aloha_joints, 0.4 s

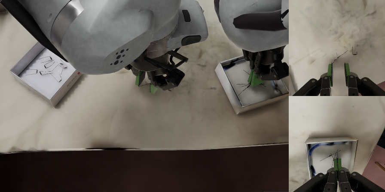R joints 22 -3 -3 -162 1 145 87, 282 -204 44, -24 -8 -97, -89 -37 25, 1. L joints -25 8 -20 -153 6 160 -16, 284 4 32, -2 0 -100, -56 -83 1, 27. Camera -14 2 689, 38 1 -93, -1 -100 -2
[-0.430, 0.140, -0.346, -2.676, 0.104, 2.786, -0.271, 0.31, 0.380, -0.047, -0.053, -2.826, 0.009, 2.524, 1.515, 0.01]

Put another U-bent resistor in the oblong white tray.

[-0.465, 0.185, -0.297, -2.674, 0.171, 2.837, -0.391, 0.32, 0.374, -0.030, -0.060, -2.816, 0.013, 2.522, 1.480, 0.00]
